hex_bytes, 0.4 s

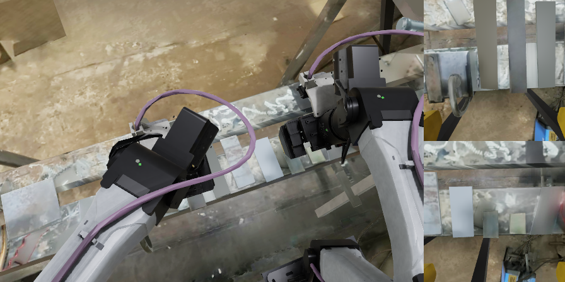R 195 646 281, -9 96 28, 95 -1 32, 94. L -79 637 188, -10 95 31, 95 0 30, 94. Camera 804, 0 92 38, 100 0 0

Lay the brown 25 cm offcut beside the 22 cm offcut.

8067FD7FF8057FE80B0028017FF7FD7F480B806000
